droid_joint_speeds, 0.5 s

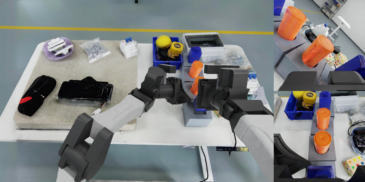R joints 2 92 75 -25 1 0, 430 -235 137, 73 2 -68, 3 -100 0, 42. L joints -33 140 109 13 40 -29, 464 -194 87, 27 -93 -25, -68 -36 63, 0. Camera 89 -2 687, 57 2 -82, 5 -100 0

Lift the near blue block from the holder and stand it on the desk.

[0.00, 0.01, 0.11, -0.09, 0.00, 0.00, 1.00, 0.00, -0.06, 0.00, 0.12, 0.02, -0.01, 1.00]
